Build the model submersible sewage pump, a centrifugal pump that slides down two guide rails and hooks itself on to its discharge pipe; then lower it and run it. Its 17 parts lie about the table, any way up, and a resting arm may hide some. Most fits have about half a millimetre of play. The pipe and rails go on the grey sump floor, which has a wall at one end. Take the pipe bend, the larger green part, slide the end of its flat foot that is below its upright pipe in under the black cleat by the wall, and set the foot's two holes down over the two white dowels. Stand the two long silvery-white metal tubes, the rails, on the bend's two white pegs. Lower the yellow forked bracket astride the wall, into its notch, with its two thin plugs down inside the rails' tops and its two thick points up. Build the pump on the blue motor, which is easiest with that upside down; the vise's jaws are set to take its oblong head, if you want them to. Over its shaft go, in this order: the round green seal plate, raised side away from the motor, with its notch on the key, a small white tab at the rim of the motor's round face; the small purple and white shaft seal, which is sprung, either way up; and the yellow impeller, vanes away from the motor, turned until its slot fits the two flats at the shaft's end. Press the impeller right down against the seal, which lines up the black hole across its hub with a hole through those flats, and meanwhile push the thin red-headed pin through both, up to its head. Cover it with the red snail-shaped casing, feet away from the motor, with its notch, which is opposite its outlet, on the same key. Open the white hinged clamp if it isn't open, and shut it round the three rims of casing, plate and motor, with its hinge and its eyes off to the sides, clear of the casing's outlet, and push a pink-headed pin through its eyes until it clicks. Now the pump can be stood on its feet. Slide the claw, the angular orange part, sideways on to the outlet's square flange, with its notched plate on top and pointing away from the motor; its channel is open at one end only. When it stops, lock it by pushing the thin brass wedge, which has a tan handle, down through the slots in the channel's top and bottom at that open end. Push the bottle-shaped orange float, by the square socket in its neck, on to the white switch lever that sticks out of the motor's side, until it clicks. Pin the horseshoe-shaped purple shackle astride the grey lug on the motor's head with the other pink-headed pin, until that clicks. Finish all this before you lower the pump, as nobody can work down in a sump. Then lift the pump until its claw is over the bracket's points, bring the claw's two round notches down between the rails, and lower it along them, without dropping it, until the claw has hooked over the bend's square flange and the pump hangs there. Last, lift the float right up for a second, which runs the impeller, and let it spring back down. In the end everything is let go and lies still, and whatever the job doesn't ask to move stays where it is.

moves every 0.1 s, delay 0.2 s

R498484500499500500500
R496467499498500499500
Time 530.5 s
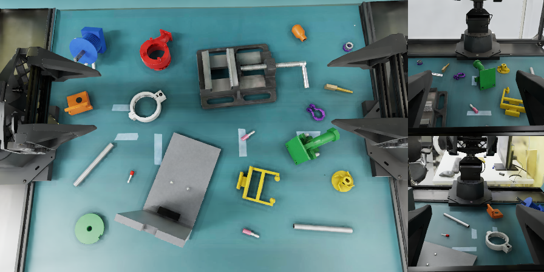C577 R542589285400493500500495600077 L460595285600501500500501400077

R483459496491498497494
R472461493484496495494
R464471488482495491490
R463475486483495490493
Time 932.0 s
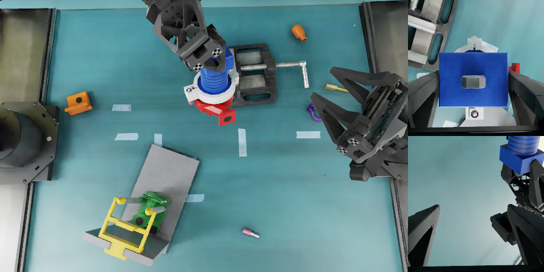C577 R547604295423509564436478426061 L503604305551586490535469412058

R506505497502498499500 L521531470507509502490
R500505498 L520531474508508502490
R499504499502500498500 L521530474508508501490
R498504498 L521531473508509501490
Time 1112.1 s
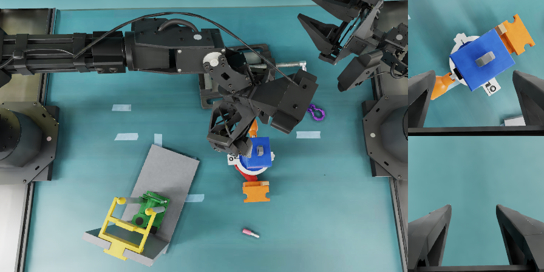C577 R547617342418505557511403524041 L522627277539585464449487415071

R533515504498510498500 L500509504494509498500
R541517505498512498500 L500510505493511498500
R529514504498509498500 L501511506494507500500
R529514500498508498500 L502510506494508498500
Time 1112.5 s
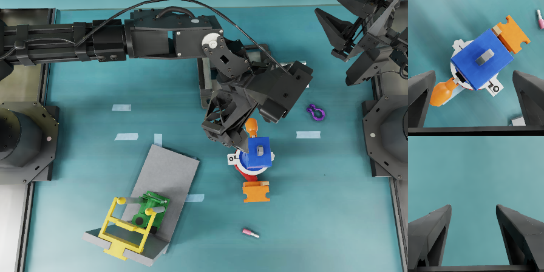C577 R556619345424506565512404523041 L522626278539581457440487421071

R530516496497508498500 L503507505493511496500
R531516497497509498500 L503508506493511496500
R519513498497506498500 L503508508492512496500
R509511498497503498500 L504508508491515495500
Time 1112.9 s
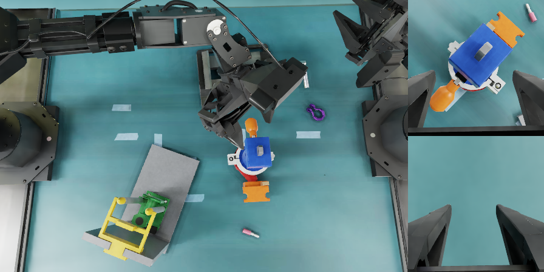C577 R568622346433507574514404522041 L521627279536577446428486432071

R503509498 L504507508490518494500
R502508499 L503507509490518493500
R502508499 L502507508490519493500
R501508498 L502507507490519494500
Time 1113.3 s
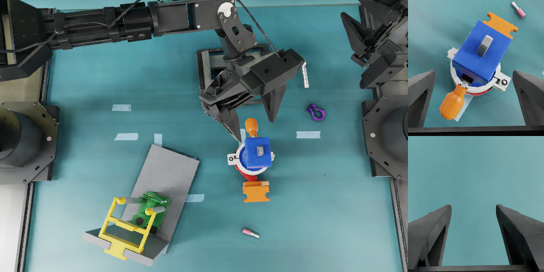C577 R571623346436508577515404522041 L522628281530569434414489450071

R501506498 L501507507489519494500
R500504499 L501507507489519493500
R500503500 L501506508489519493500
R500502500 L500506508490519493500
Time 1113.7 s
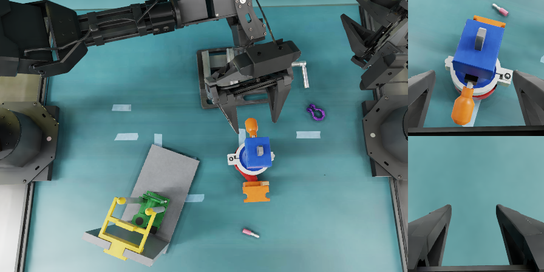C577 R572624345437509577514404523041 L522629283520561424405493470071

L500508505492513496500
L500509500495507498500
L501509497496503499500
L501509495497502500500
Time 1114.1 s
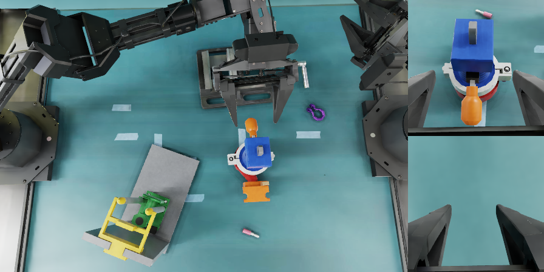C577 R572625345437510577514404524041 L522631285506553415400500493071

L501508495497502500500
L501507496497501501500
L501506496497501501500
L501504496
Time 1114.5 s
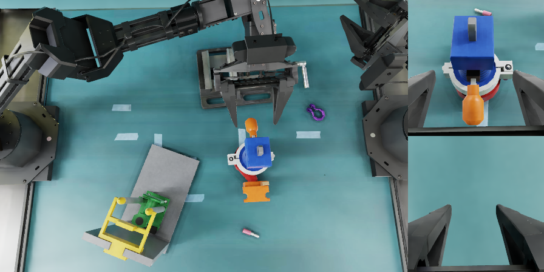C577 R572625345437510577514404524041 L522633285506552415400502494071

L501504496
L501504496
L500503496
L500501498
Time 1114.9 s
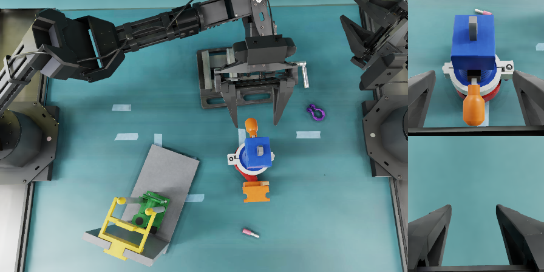C577 R572625345437510577514404524041 L523633285505551414400501494071

hold
hold
hold
hold
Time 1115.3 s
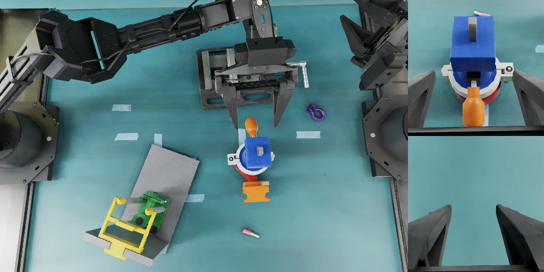C577 R572625345437510577514404524041 L523634284505550413400501495071

L500502495
L501503490502500500500
L500507485
L500506482
L499500488
L500496491
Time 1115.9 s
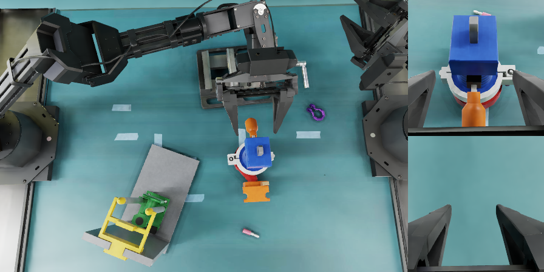C577 R572625345437510577514404524041 L523637281504550414400499495071

L499496493
L499496493
L499495494
L500495493
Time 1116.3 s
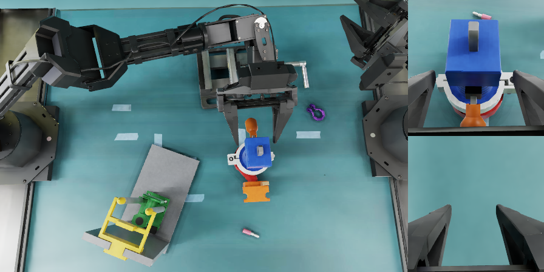C577 R572625345437510577514404524041 L523640277504550414400499495071

L499495494
L499495493
L499494495
L499491497
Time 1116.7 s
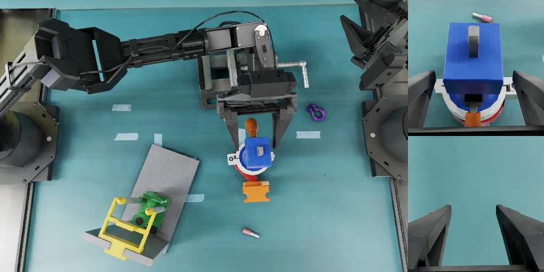C577 R572625345437510577514404524041 L523641274504550414400499495071

L499490500
L499491501
L499491501
L499491501
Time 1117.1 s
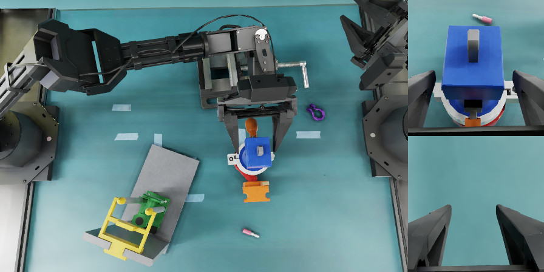C577 R572625345437510577514404524041 L523642273504551414400499495071

L499492502
L500496501
L500499502
hold
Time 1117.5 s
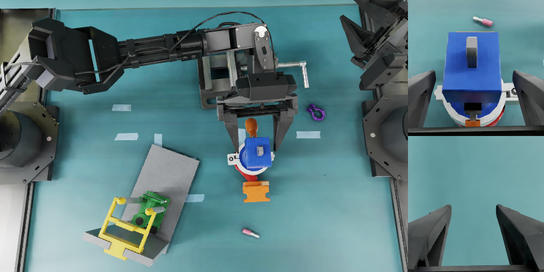C577 R572625345437510577514404524041 L523640273505551414400501495071

hold
L500500500500500500462
L500500500500500500462
L500500500500500500474
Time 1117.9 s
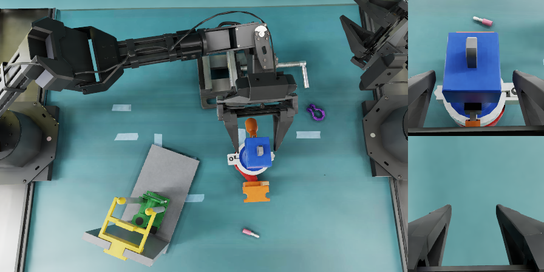C577 R572625345437510577514404524041 L523640273505551414400501495065

L500500500500500500488
L500500500500500500488
L500500500500500500488
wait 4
R499485501 L496488503499498502490
R497470501498499500500 L492476506497497504490
R490459505493500501500 L485474511494493509490
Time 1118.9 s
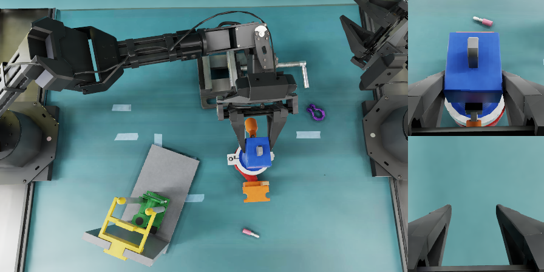C577 R572625345437510577514404524041 L523640273505551414400501495046

R484460509488501500500 L481475517491490513490
R485472506490500500500 L486482517492492510490
R483472508489500501500 L486487516492492509490
R480468511487501501500 L484489514491491510490
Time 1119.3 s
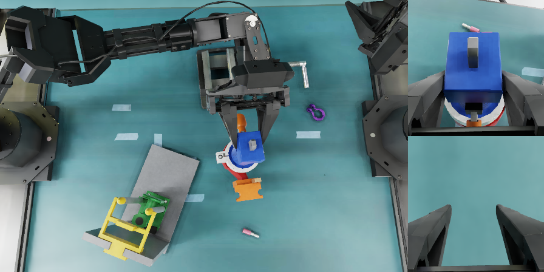C577 R569614347437519576514407534041 L518634276504547412401488489046

R479468510489501500500 L485489512492492510490
R477468508487501499505 L485489514491491511490
R475467508485502500505 L484490515490490512490
R476469506486502501500 L485490514491491511490
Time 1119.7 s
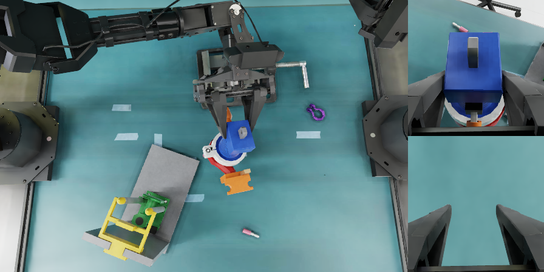C577 R563606350439530574515413547042 L512633280506541409405475482046

R477471494485503502500 L484490516491491511490
R477471482484503501500 L482491516490491512490
R480475481488502499500 L485492514491492510490
R486481474489503499500 L484492514491492511490
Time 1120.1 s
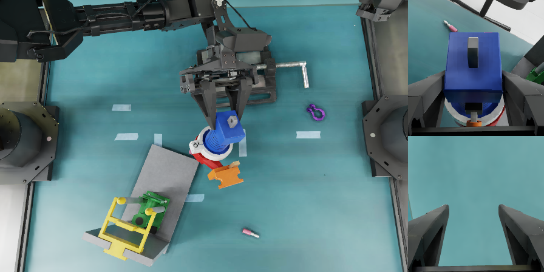C577 R557598351442542570517423561045 L507632284510535407411461476046

R492488468487504499500 L483492515490491512490
R493490467489503499500 L484493513491492511490
R497494467489504499506 L484493515491491511490
R500499465488506499506 L482494515490491512490
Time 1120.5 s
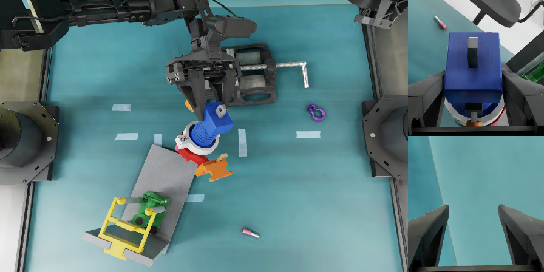C577 R552594340447557562519436575045 L500630288515527405421445472046

R500500468489505499500 L484494514491492511490
R502506470489505499500 L484494515491491511490
R506513472488506499500 L482494515490490512490
R506513476490505499500 L484495514491492511490
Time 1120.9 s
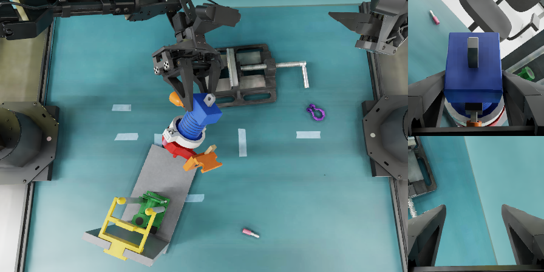C577 R551596329452567557523447582051 L495629292520522404431434470046

R508521479489505498500 L484495515490492511490
R510528481487507498500 L482496516490491512490
R510526484488507498500 L484495514491492511490
R510528484488507497505 L483496515490491512490
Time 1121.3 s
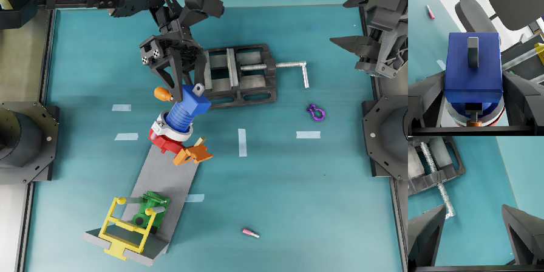C577 R554603320457576549530461587051 L489628297527516405446421471046

R511533485488507496505 L481496515489491513490
R510529488489506497500 L483497514490492511490
R511531488489507496500 L483497515491491511490
R512534488488509496500 L482497515490491512490
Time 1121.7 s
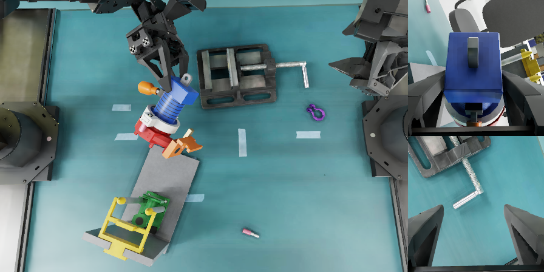C577 R558614315464585540537474589055 L483627301534512407461412474046

R510530490489508496500 L483498514490492511490
R511531490489508495500 L483499515490491512490
R512534489488509495500 L481499515489491513490
R511530490490509495500 L483500514490492511490
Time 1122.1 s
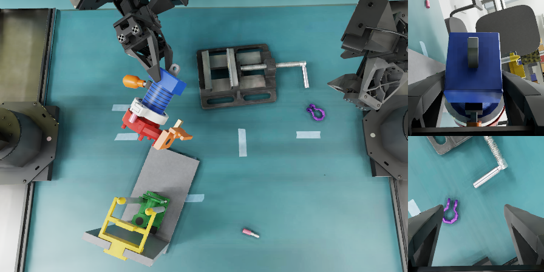C577 R561625310471591530544485589055 L477626306542510410475405478046

R511532490490509495500 L486505512492494508490
R511534489489509494500 L487509510493495507490
R510531491491509494500 L489510508494497506490
R509528492492508495500 L493508505496498504490
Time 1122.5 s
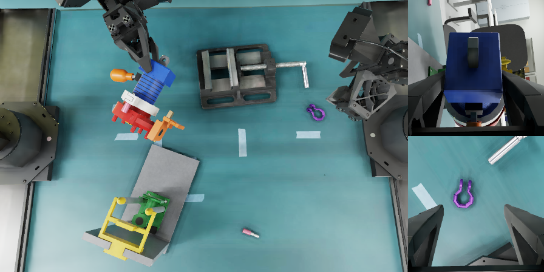C577 R565636306480596520552494585055 L472626310549508413488402484046

R508524493493507495500 L496506502496499503490
R507521495494506496500 L498505501496499502490
R506518496495505497500 L498504501496500502490
R504513497496504498500 L499504501497500502490
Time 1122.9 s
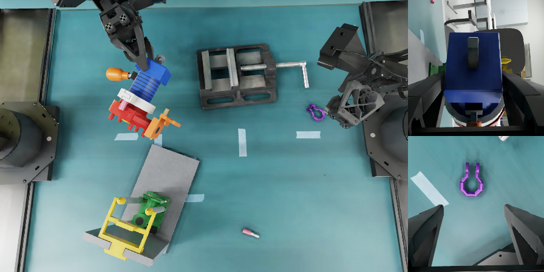C577 R568646302487599511560499580055 L470628311550508414491401486046

R502510499498502498500 L499504501497500502490
R501509500 L499504502497499501490
R501509501 L499504502
R501509501500501500500 L499502501
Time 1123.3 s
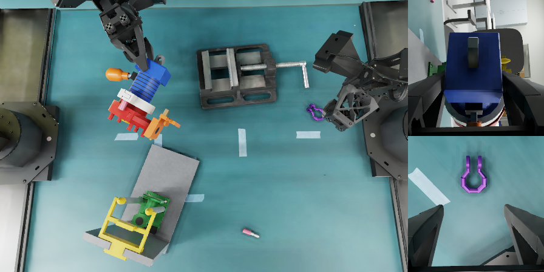C577 R569651301490599508563500578055 L470628311550508414492401486046

R501509501
R501509501
R501506501
R501503501
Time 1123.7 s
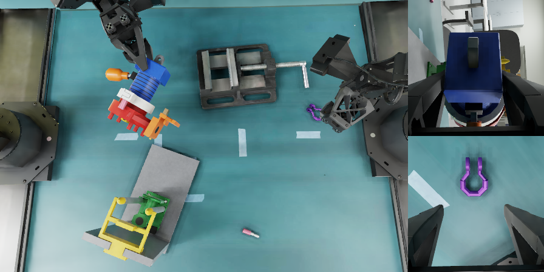C577 R569654301490599507564501577055 L470629311551507414493401488046

R502501501
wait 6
R499509500499500499500
R498517501
R498519501
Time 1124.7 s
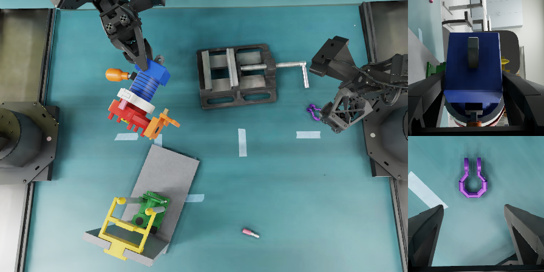C577 R569655301491599507564501577055 L470629311551506414493401489046

R498517500
R498514500
R499512500
R500510500
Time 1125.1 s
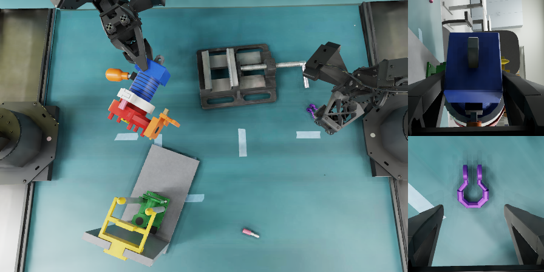C577 R569661302492599506564500577055 L470629311551506414493401489046

R499507500
R499506500
R499507501
R499507501
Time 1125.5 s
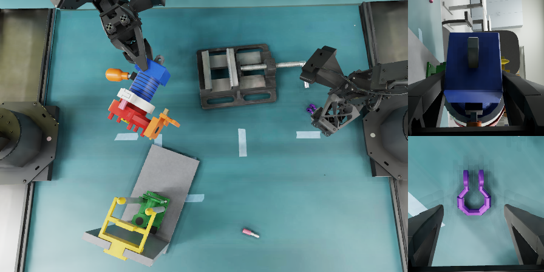C577 R569664302492599506564501577055 L470629311551506414493401489046

R500505500
R500502500
hold
hold
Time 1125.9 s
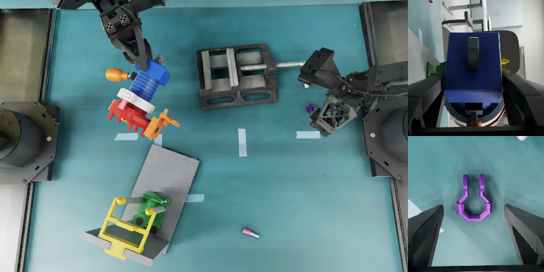C577 R568666302491599506564501577055 L470629311551506414493401489046

hold
R501503500500499501500
R500504500
R500503500
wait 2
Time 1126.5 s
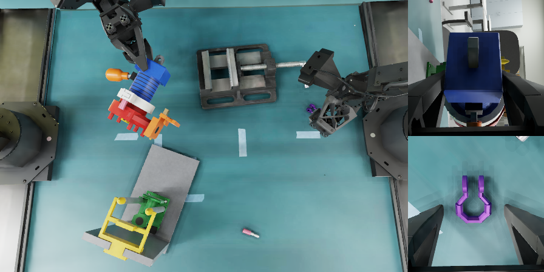C577 R568667302491599506564501577055 L470629311551506414493401489046

hold
R500500499500499500465
R500500500500500500465
R500500499500500500478
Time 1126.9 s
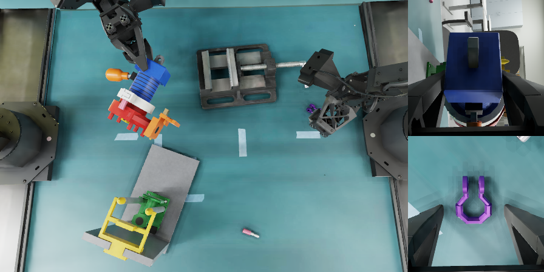C577 R568667302491599506563501577049 L470629311551506414493401489046

R500500500500500500489
R501500500500500500489
R500500500500500500489
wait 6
R497488501501498502490
R494476502501496504490
R486474506503492510490
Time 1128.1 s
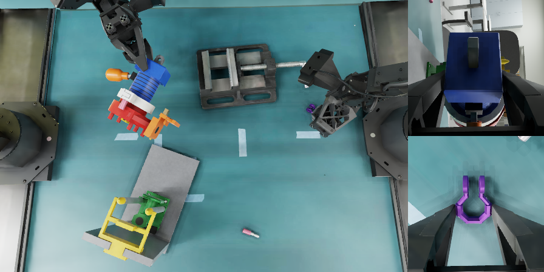C577 R568667302490599506563501577032 L470629311551506414493401489046

R477476509505490516490
R471480511507488518490
R469481512509486518490
R469484512510485516490
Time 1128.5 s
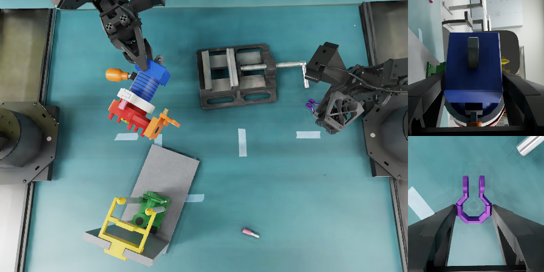C577 R565660303479597508553505584032 L470629311551506414493401489046

R469484513511486515490
R468484513511486514490
R468484514512486513490
R466483515513486513490
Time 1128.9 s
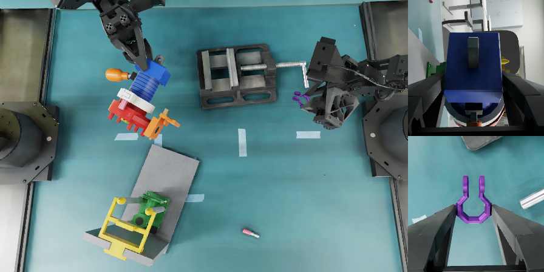C577 R555655307460590513534501594032 L470629311551506414493401489046

R464482516514487512490
R463481516515488512490
R463481516516488511490
R463480515517487511490
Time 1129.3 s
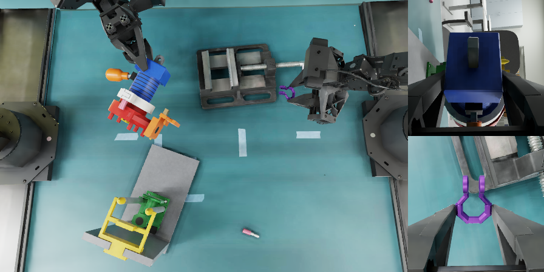C577 R546652311446582518515489598032 L470629311551506414493401489046

R463480515517487511490
R463480514517488510490
R463480513518487509490
R463479512519487509490
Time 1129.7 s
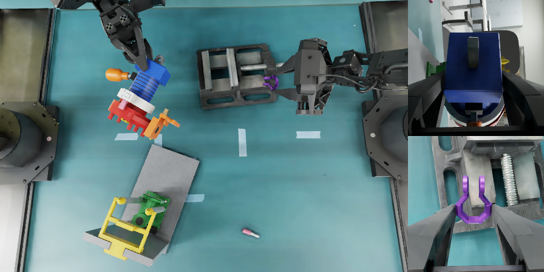C577 R536648316436573525502469595032 L470629311551506414493401489046

R463479512520488509490
R463479513520489509490
R464479513520491509490
R465478512521492508490
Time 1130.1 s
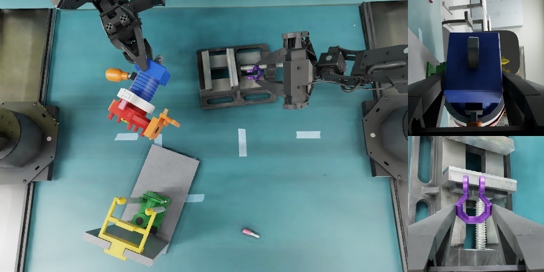C577 R527645319428563528490450586032 L470629311551506414493401489046

R465478512521493508490
R465477512521494508490
R465478512521495508490
R465477511521495507490
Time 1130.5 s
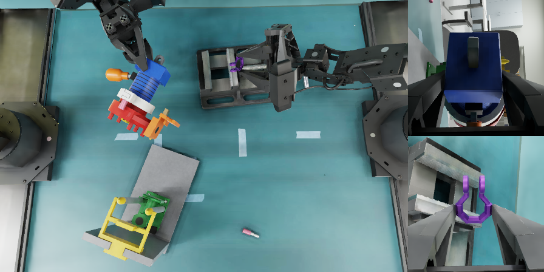C577 R515640324420549534483427566032 L470629311551506414493401489046

R466477511521496507490
R467477511522497507490
R467477511522498507490
R467476510522498508490
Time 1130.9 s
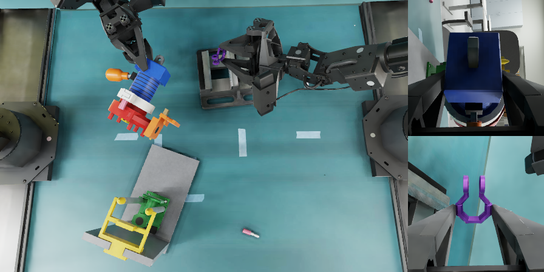C577 R506637328416536540482411542032 L470629311551506414493401489046

R468476509522499507490
R468476508523500507490
R468476507523500507490
R469477504520501507490
